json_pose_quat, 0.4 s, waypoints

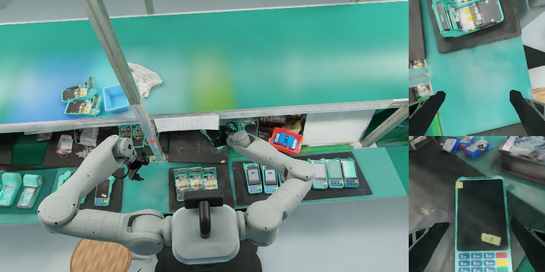R 555 -102 70, 56 42 -71, 57 -82 -4, 81. L 318 278 191, -5 -19 -98, -98 20 1, 82. Camera -132 -7 1327, 48 -2 -88, -7 -100 -2
{"right": {"position": [0.555, -0.102, 0.070], "rotation": [0.130, -0.885, -0.270, -0.356], "gripper": 0.081}, "left": {"position": [0.318, 0.278, 0.191], "rotation": [0.079, 0.629, -0.771, 0.058], "gripper": 0.082}}

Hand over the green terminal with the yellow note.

{"right": {"position": [0.569, -0.095, 0.038], "rotation": [0.136, -0.880, -0.281, -0.358], "gripper": 0.082}}
